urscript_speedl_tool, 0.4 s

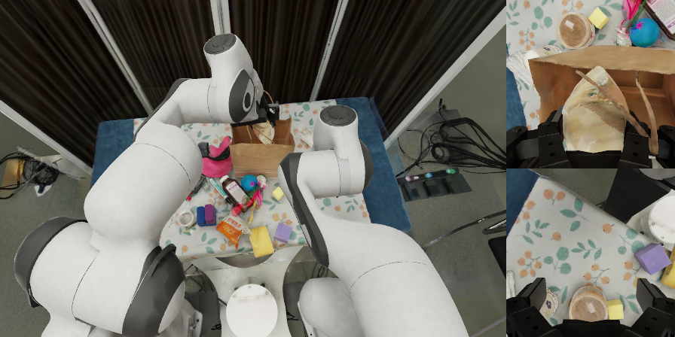R 192 800 270, 11 98 -14, -80 0 -60, 85. L 16 745 460, 28 96 1, -96 28 1, 47. Camera 1045, -2 92 39, 100 2 0

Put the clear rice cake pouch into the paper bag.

speedl(in_tool([0.000, 0.000, 0.000, 0.00, 0.00, 0.00]), a=5) # right
rq_move(0) # right
speedl(in_tool([-0.001, 0.055, 0.191, 0.00, -0.01, 0.00]), a=5) # left
rq_move(115) # left
